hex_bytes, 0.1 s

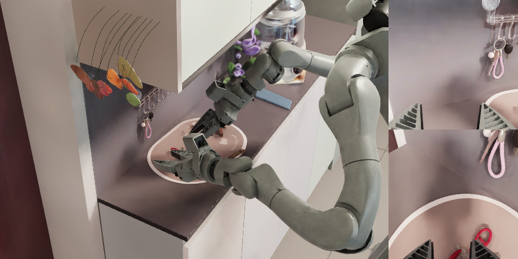R 4 1216 1576, -68 73 -9, -17 -4 98, 36. L -84 1135 1363, -61 41 68, 75 1 67, 58. Camera 1327, 0 60 80, 100 0 0

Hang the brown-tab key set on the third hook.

6E779D7B79087576FFB3A800800800800800800825
